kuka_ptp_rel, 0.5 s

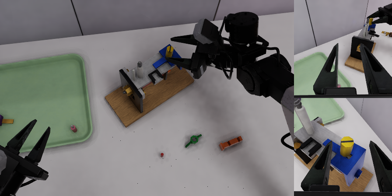R joints 16 123 -91 -5 48 -23, 470 -73 164, 40 88 -25, 91 -41 -1, 52. L joints -1 65 -27 -40 -33 -1, 283 229 256, 81 -58 0, -58 -81 0, 29. Camera 71 47 912, 36 -5 -93, -14 -99 0

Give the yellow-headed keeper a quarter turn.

R: PTP_REL {A1 6.20, A2 -6.67, A3 15.31, A4 -16.09, A5 -22.90, A6 11.53}
R: GRIP(52.2)
L: GRIP(30.2)
